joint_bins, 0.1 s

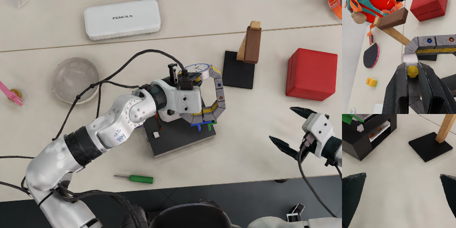R joints -37 -109 85 -1 91 -42 45, 239 -258 112, 63 63 -45, 70 -71 -1, 82. L joints -93 51 -66 -9 -44 25 -18, 339 -63 212, 39 -81 -44, -79 -5 -61, 12. Camera 93 22 938, 24 -3 -97, -12 -99 0

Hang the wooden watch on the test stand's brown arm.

128 128 128 128 128 128 128 255 129 122 121 121 148 125 143 0
